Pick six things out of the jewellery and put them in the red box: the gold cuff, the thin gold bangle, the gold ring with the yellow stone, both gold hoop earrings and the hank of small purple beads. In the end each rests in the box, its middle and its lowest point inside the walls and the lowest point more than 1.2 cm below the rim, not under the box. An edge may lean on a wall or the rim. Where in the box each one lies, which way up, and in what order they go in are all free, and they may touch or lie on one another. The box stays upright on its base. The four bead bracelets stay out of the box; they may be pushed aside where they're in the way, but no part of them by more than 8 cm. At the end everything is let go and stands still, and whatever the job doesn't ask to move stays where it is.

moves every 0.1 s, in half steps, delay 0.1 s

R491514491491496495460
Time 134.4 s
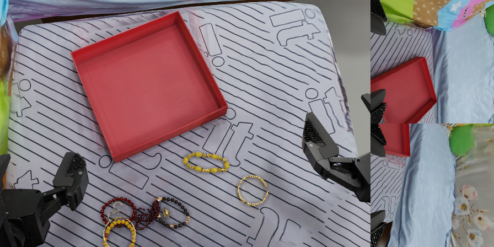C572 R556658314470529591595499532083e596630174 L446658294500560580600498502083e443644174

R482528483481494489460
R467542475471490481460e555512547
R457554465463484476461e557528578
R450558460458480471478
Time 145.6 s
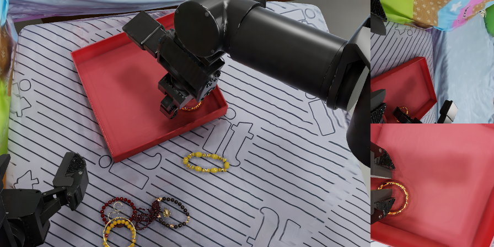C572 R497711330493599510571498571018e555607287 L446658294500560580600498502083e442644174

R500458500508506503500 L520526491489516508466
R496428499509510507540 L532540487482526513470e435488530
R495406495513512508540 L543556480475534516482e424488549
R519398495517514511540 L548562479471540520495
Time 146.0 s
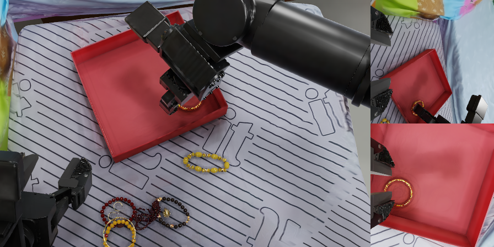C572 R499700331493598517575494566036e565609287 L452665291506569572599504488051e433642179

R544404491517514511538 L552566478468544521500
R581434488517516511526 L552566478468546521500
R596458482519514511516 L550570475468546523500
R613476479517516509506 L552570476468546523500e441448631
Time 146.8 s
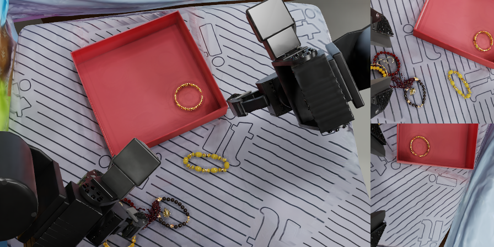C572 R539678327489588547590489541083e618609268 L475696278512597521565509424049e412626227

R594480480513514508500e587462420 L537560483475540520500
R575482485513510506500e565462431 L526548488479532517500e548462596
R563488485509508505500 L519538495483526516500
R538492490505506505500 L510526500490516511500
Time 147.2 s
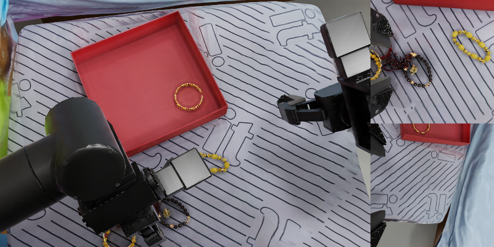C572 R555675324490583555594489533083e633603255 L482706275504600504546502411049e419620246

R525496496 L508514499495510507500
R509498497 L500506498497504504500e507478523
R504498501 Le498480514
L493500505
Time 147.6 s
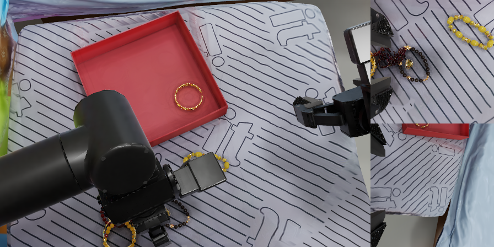C572 R560674323490582556594490531083e637598251 L484709274501600500541499409049e424617252

hold
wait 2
L497506504
L497510504
L498508500
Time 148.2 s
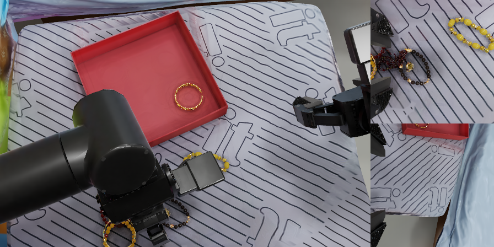C572 R560674323490582556594490531083e637598251 L483710275500600500541500409049e424616253

L496510499e495472517
L496512499e495464521
L490508502
L494508499
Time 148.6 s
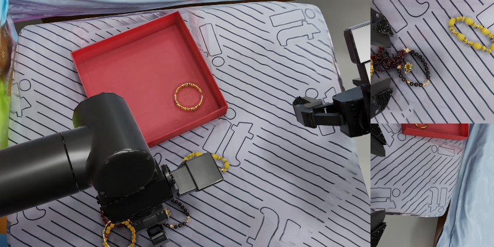C572 R560674323490582556594490531083e637598251 L483711275500600500541500409049e423613255

L500512498
L500510498e503478517
L503510496e503474519
L496510501
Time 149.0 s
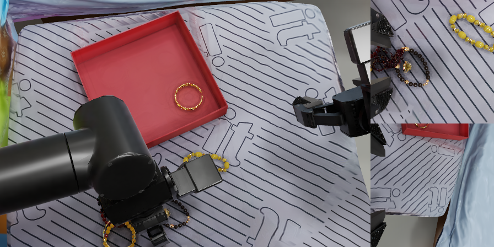C572 R560674323490582556594490531083e637598251 L483713275500600500541500409049e423611256

L498510500
L500510498
L503512496e505490509
L503510494e504488511
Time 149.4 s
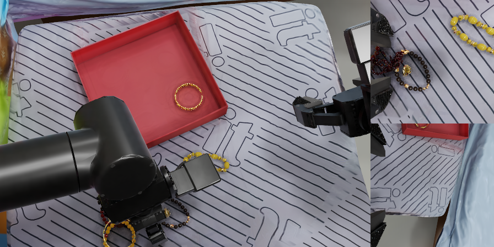C572 R560674323490582556594490531083e637598251 L482715276500600501541501409049e424609258

L500500500
hold
hold
hold
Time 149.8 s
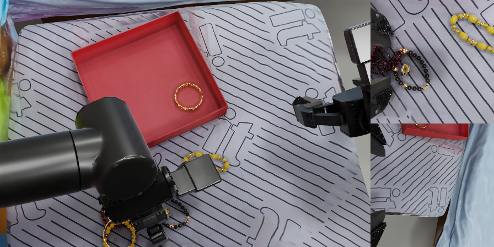C572 R560674323490582556594490531083e637598251 L482716276500600500541500409049e424607259

L500494498500500500494
L500488498500500500494
L500490500500500500488
L500494502500500500488
L500498500500500500488
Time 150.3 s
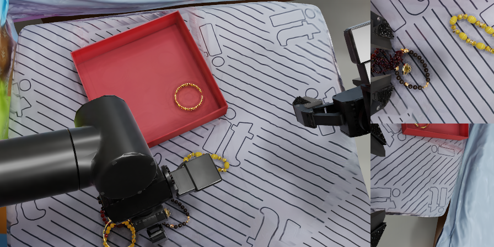C572 R560674323490582556594490531083e637598251 L482714275500600500541500409040e424607259

L500498500500500500488
L500498500500500500488
L500498502502500500488
L500500500502500500488
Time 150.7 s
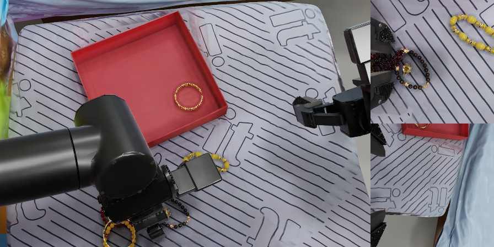C572 R560674323490582556594490531083e637598251 L482714276500600500541500409029e424607259

L500500498500500500494
L500500498498500500494
L500488498498500500494
L500476502500500500504
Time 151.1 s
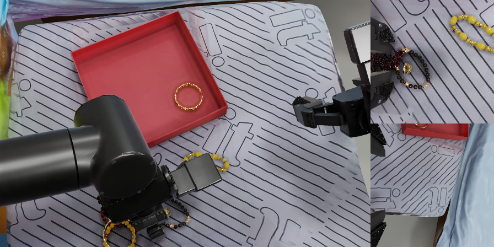C572 R560674323490582556594490531083e637598251 L482714275500600500541500409029e424606259

L501452506
L498436510e488454514
L501438518e493448517
L498448526
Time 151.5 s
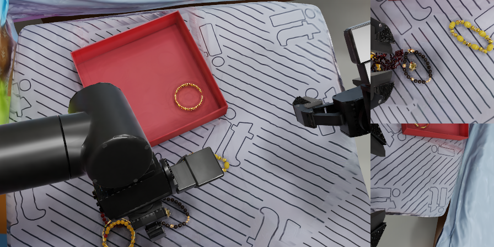C572 R560674323490582556594490531083e637598251 L483703276500600499541499409029e422601261

L498472516
L499490508
hold
hold
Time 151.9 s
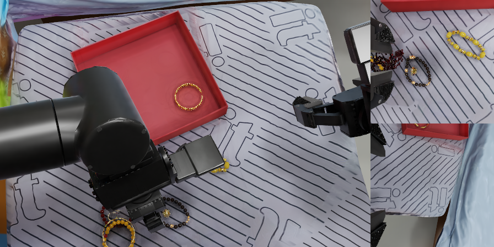C572 R559674323490582556594490531083e637598251 L482699278500600500541500409029e422597263

L495492521
L489488543502500500500
L484480580506500501500
L479478598506500499500
L475480620508500499500e517450523
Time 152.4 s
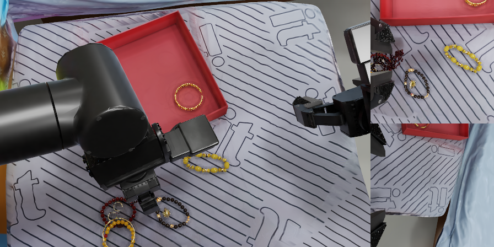C572 R559674323490582556594490531083e637598251 L479696291501600501541501409029e424593265

L473484625508500501500e526452526
L468496631508500503500
L468510627506500501500
L472540603506500501500
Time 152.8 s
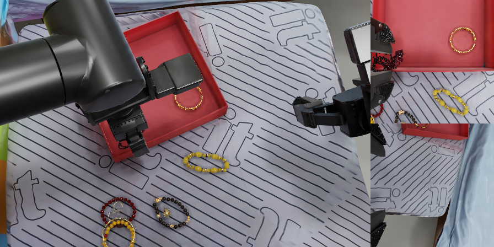C572 R559674323490582556594490531083e637598251 L475695313501600504540503409029e429587269

L475562581506500503500
L485572542
L491568521502500500500e525556496
L495550509e511546492
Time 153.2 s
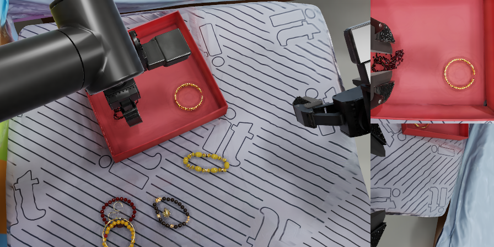C572 R559674323490582556594490531083e637598251 L471706328500600508540508409029e437591271

L502534500
L504514503500500498514
L504506501500500500513
L500502500500500500510
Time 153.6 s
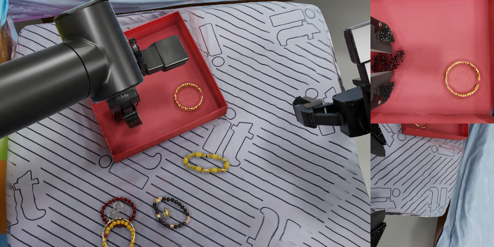C572 R559674323490582556594490531083e637598251 L471712329501600509540508409037e439597270

hold
hold
hold
hold
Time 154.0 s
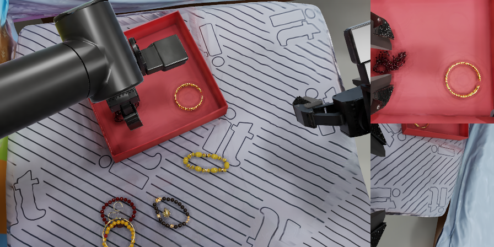C572 R559674323490582556594490531083e637598251 L471712329501600509540508409041e438596270

hold
L506480489
L509458479498500500500
L516428464498500500494
L520410450498500502494
L535430418496500499494
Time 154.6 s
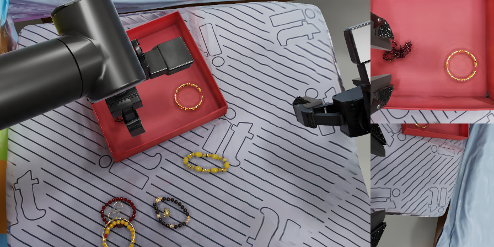C572 R559674323490582556594490531083e637598251 L474700320500600506540505409037e433593269

L544454398496500499500e463516480
L550484374494500499500e473546476
L555502369494500497500
L549522376492502497500
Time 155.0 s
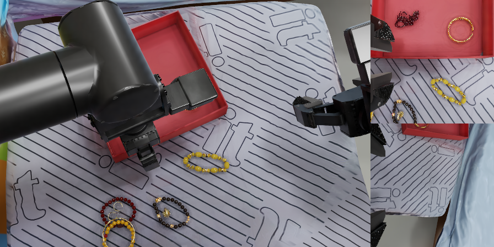C572 R559674323490582556594490531083e637598251 L481695301499600505541505409034e428595266

L543534389492502499500
L532538414492500499500
L527538431494500499500e506510499
L515528458e505490509
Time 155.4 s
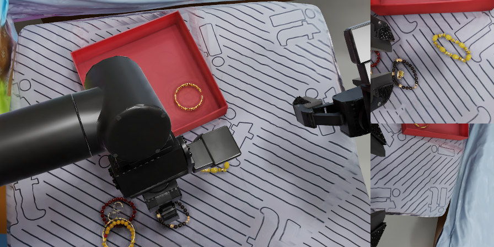C572 R559674323490582556594490531083e637598251 L489701281501600501541501409034e428606262

L502518474
L499506496
hold
hold
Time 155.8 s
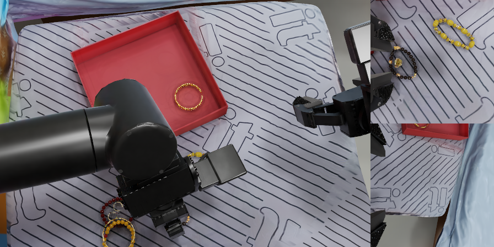C572 R559674323490582556594490531083e637598251 L491704276500600501540500409034e429606262

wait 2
L500518500
L500534500
L499540496
L499534496e509498505
L498522498e507490509
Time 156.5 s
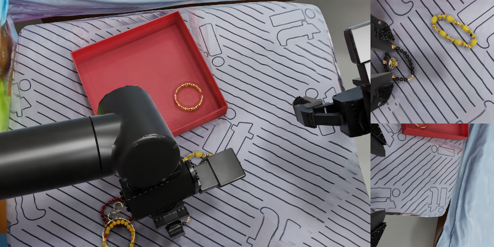C572 R559674323490582556594490531083e637598251 L491711276501600500541500409034e430607262

L493510503
L497502506500500500494
L500500502498500500494
L499500504500500500488
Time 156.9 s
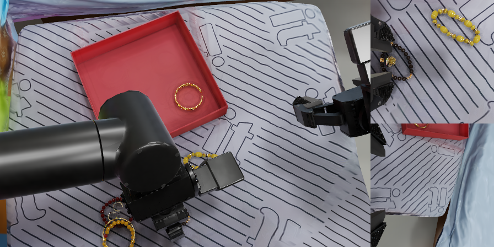C572 R559674323490582556594490531083e637598251 L491712276500600500540500408030e431606263

L497500504500500500488
L497498504500500500488
L500498502500500500488
L500500502500500500489
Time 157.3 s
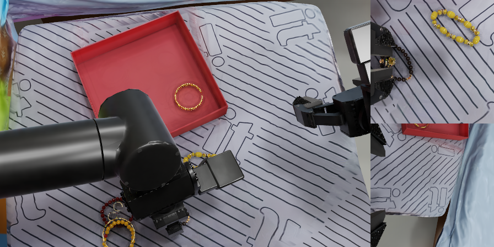C572 R559674323490582556594490531083e637598251 L491712276500600500540500408019e431606263

L500500500500500500490
L500500500500500500494
L500500500500500500494
L500488500500500500494
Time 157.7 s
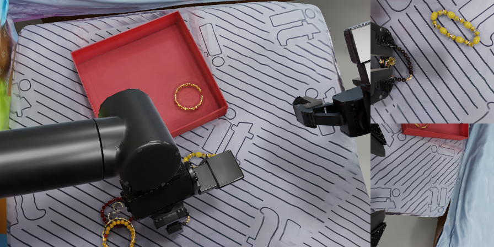C572 R559674323490582556594490531083e637598251 L491712276500600500540500408019e430606263

L500476500500500500504
L499452506
L499436508
L500438516
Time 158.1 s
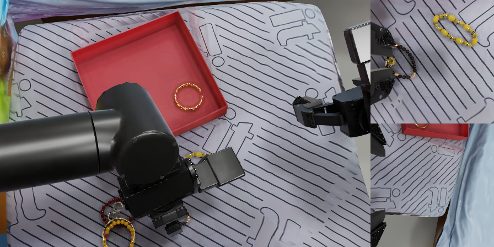C572 R559674323490582556594490531083e637598251 L490704276500600499540499409019e429602264

L499448520e498452516
L498470514e500464512
L499490508
hold
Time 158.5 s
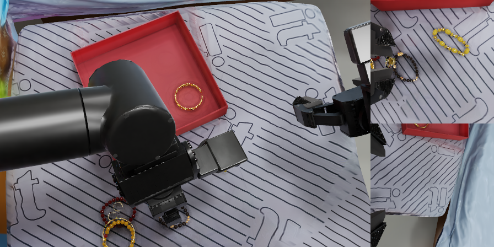C572 R559674323490582556594490531083e637598251 L490697279500600500540500409019e428596266

hold
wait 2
L501494520500494500500
L500486542502490498500
L498478581506484499500
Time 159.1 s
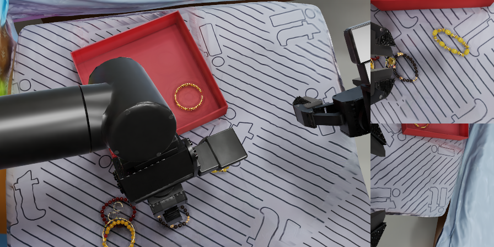C572 R559674323490582556594490531083e637598251 L490697281501600500542499409019e429595267

L496474603507478497500
L495478623509474497500
L494484633509472497500
L496498633509472497500
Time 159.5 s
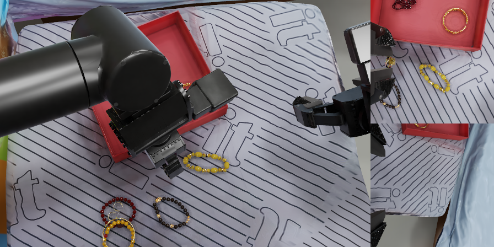C572 R559674323490582556594490531083e637598251 L490693302502600504556502417019e433592269

L496510633509470497500
L496542605509472497500
L494568580508476499500
L494580538502480500500
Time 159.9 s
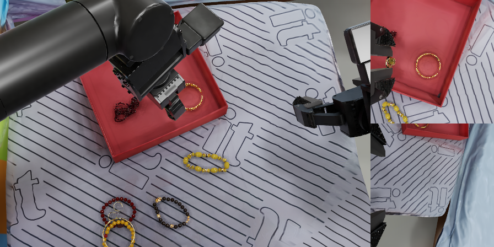C572 R559674323490582556594490531083e637598251 L489697327504599511572505430019e444593273

L497570522502484500500
L498550510500490498500
L497532504500494498500
L498516502500496500514
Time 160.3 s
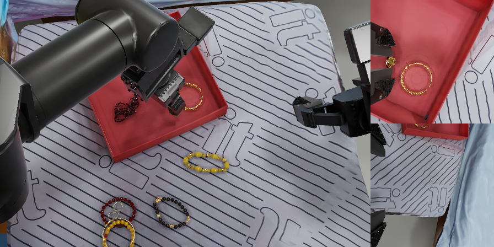C572 R559674323490582556594490531083e637598251 L489709332503599513578506438019e452600272

L498508498500498500513e505516495
L500504498500500500510e501512496
L501504494
L501502496
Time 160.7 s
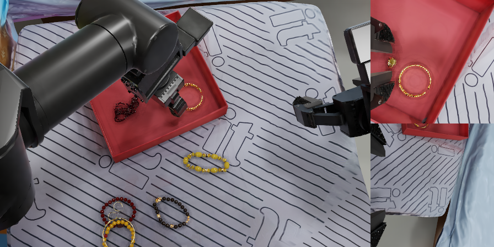C572 R559674323490582556594490531083e637598251 L489710332503599514579506439030e453601271

L499502496
hold
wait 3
L500480500498496500500
L500460500498494500500
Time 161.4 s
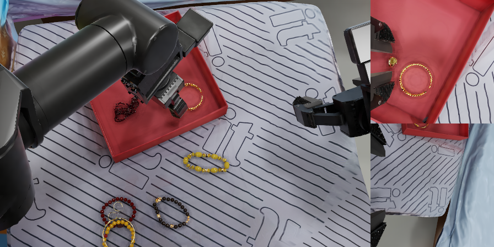C572 R559674323490582556594490531083e637598251 L489710331503599512579505439031e451601271

L498430490498490500540
L490412472496486499540
L481434438496482497535
L474464409496482497518
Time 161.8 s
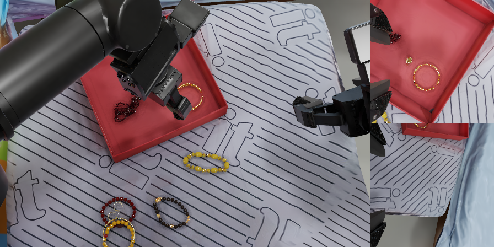C572 R559674323490582556594490531083e637598251 L486697326500599511584506446063e443599270

L470494380490482496507
L472500380492482497500
L470502382494482497500e411544422
L470504382492482497500e420538417
